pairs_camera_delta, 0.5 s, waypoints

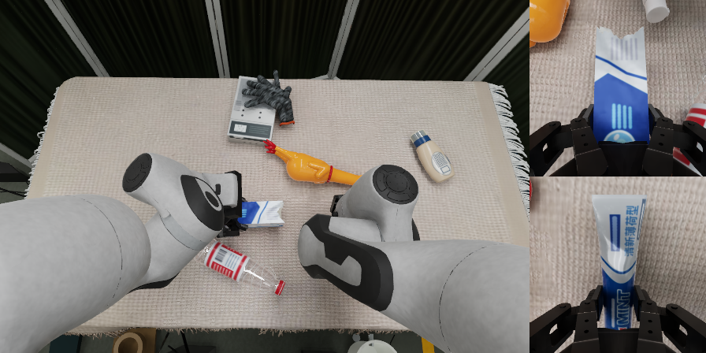R 170 131 792, -7 37 93, 11 93 -36, 33. L -56 91 795, 45 30 84, 4 93 -36, 52. Camera 844, 1 -37 -93

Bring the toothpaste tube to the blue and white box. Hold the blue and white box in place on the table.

R: position x=-25 y=-31 z=-1 rotation rx=-0.4 ry=+3.1 rz=+4.8 grip=-1 | L: position x=-2 y=+12 z=-7 rotation rx=-1.1 ry=+1.0 rz=+0.9 grip=-40
